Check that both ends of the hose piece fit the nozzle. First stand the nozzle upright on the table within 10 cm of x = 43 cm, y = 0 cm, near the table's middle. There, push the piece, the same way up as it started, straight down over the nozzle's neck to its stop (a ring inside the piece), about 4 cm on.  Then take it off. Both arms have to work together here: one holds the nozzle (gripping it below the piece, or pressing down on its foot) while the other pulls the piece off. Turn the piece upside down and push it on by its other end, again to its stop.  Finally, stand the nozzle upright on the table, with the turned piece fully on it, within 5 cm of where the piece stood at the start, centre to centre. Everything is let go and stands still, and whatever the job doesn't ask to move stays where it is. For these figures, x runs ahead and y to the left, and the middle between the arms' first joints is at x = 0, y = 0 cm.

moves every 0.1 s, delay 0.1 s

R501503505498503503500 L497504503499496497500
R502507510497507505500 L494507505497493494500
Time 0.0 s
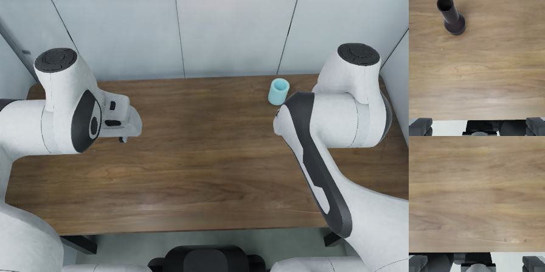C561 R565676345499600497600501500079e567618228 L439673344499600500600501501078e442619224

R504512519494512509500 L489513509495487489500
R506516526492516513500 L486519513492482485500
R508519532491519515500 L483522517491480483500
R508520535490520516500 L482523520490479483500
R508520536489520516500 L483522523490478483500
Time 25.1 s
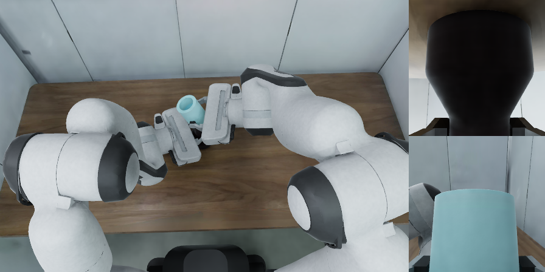C561 R489708385404524513514501599063e559615293 L498732386592514537463499593043e446623305

R501508503 L503501496
R503507502 L503501496
R505505502 L503501496
R508504501 L503501496
R512504500 L503501496
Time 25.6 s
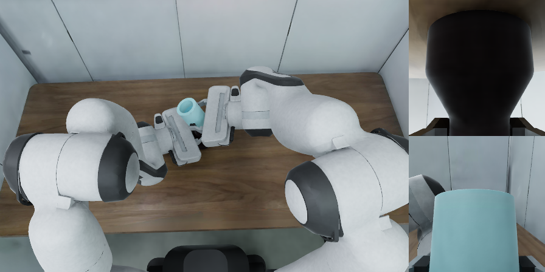C561 R489711385404524513513501599063e559616295 L498732386592514537463499593043e446623305

R516504500 L503501496
R519504498 L503501496
R520504496 L503501496
R519502494501500501490 L503501496
R519501494501500504490 L501501497
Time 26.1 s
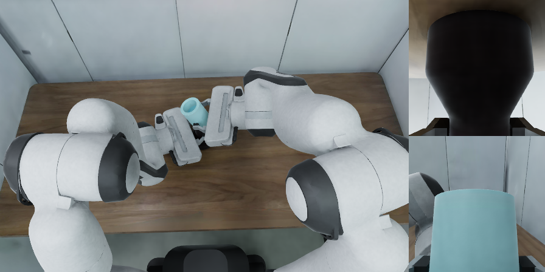C561 R492712386404524514515501599063e559616295 L499732385592514536463499593043e446623305

R519500495502500509490
R518499496503501512490 L498501500
R517499497503502515490 L496501501
R516500498503502516490 L495501501
R514501498503502517490 L495501502
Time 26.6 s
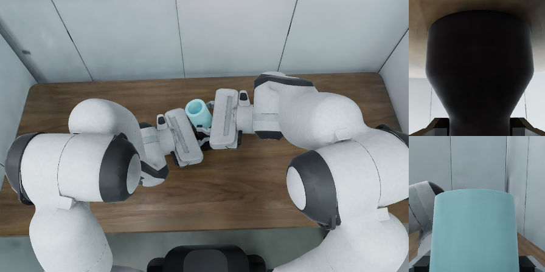C561 R495712384401508513513500599063e561618300 L501732384592514535464500593043e447623305

R513502499503502517490 L495501502
R510505500503502516490 L495501502
R507508501502502515490 L495501502
R504512502502502512490 L495501502
R501514503501501509490 L495501502
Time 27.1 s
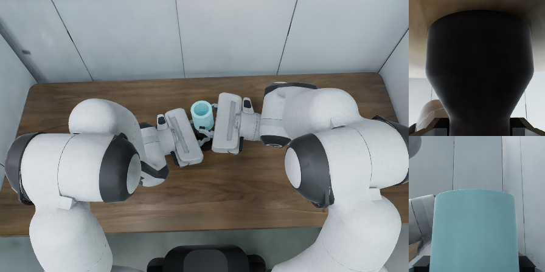C561 R496713384402489514514500599063e562622308 L501732384593514535464500593043e447623305

R500511503501501506490 L494501502
R499508504501500503490 L494501502
R499505504 L495501502
R498503504 L495501502
R498503503 L495501502
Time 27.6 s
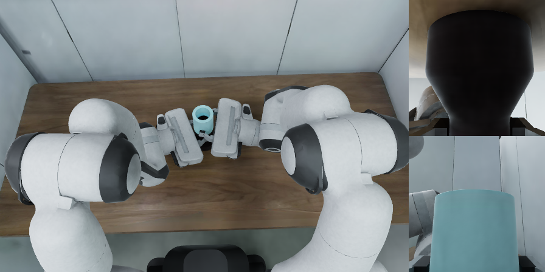C561 R496719384403483515515500599063e562627314 L501732384592514535464500593043e447623305

R498506503 L495501502
R498507503 L495501502
R498507503 L495501502
R498507503 L496501501
R498507503 L496501501
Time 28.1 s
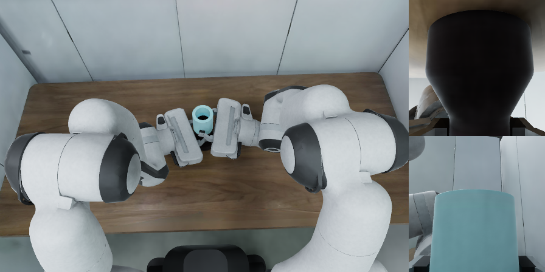C561 R496719384403482514514500599063e562627315 L500732384592514535464500593043e446623305

R498507503 L496501501
R498507502 L496501501
R499507502 L496501501
R499507503 L496501501
R499507502 L496501501
R499503502499501499515 L496501501
R499500502499501499515 L496501501
R510498501499501499515 L496501501
R522496499 L496501501
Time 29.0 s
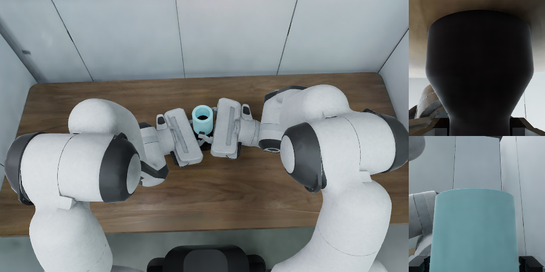C561 R496719384403481514515500599076e562627315 L500732384592514536464500593043e446623305

R535492495499500496500 L496501501
R545489490499500494500 L496501501
R550485485498499491500 L496501501
R539483484498498493500 L496501501
R536477480497498491500 L497495502
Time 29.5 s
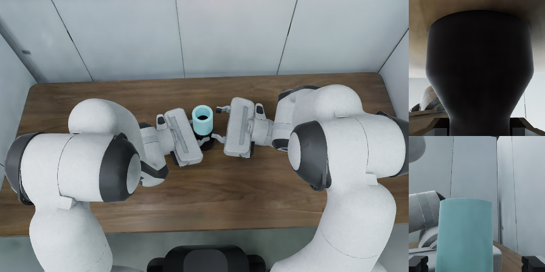C561 R508720386402486517517499599078e566626313 L500732384592514536464500593043e446623305

R535473478496498488500 L498490502
R538471475495498486500 L499484503
R532474479496499487500 L499484503
R533472477496499486500 L507479508
R533472476496499485500 L516473513
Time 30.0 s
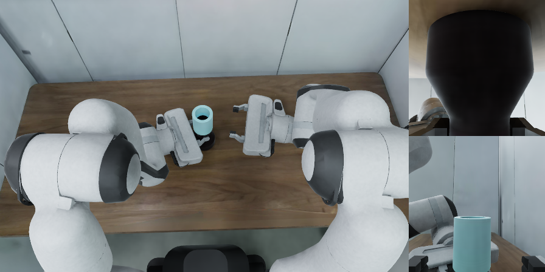C561 R521713382401495516516498599078e569619303 L500732384592515536464500593043e447622305

R537471474495499484500 L524468518
R530475478496500487500 L524469518
R532474477496501486500 L531473523
R533474475496501485500 L536478527499498498490
R537473474495501484500 L542482532499497497490
